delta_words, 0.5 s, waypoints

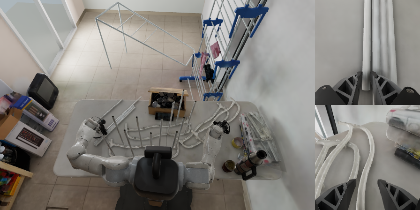R 590 1304 679, 59 55 59, 70 0 -71, 36. L -442 1363 651, 21 93 31, 78 3 -62, 11. Camera 1379, 1 83 56, 100 -1 0

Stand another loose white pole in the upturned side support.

R right 0 tipaway 0 open 1 L right 8 down 1 near 6 tipnear 1 tipright 2 open 13
